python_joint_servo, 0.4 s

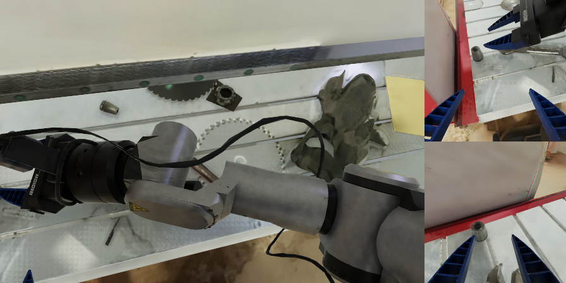R joints -33 -15 61 -84 139 -23 73, 312 208 58, 27 84 -48, 95 -30 0, 56. L joints 68 29 -16 -136 -28 3 57, 149 225 87, 79 -15 -60, -19 -98 0, 102. Camera 120 -1 603, 34 -23 -91, -19 -97 17
right.servo_j([-0.578, -0.265, 1.063, -1.473, 2.425, -0.407, 1.274])
right.gripper.move(0.056)
left.servo_j([1.192, 0.512, -0.274, -2.370, -0.487, 0.056, 0.992])
left.gripper.move(0.102)

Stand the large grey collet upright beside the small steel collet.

right.servo_j([-0.623, -0.260, 1.123, -1.456, 2.448, -0.371, 1.342])
left.servo_j([1.213, 0.500, -0.268, -2.364, -0.494, 0.032, 0.997])
